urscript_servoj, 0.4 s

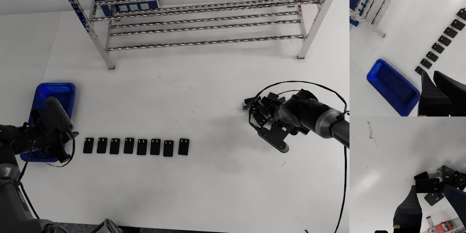R joints 25 104 -60 -14 36 -105, 345 -160 31, 28 0 -96, 59 79 17, 61. L joints 42 75 -56 -29 66 108, 259 393 174, 43 -19 -88, -78 -57 -26, 19. Camera 22 20 823, 39 14 -91, 4 -99 -14
servoj([0.4418, 1.8181, -1.0473, -0.2467, 0.6314, -1.8326]) # right
rq_move(100) # right
servoj([0.7266, 1.3020, -0.9748, -0.5067, 1.1448, 1.8783]) # left
rq_move(208) # left

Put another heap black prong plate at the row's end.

servoj([0.4436, 1.8313, -1.0422, -0.2637, 0.6261, -1.8154]) # right
rq_move(97) # right
rq_move(205) # left
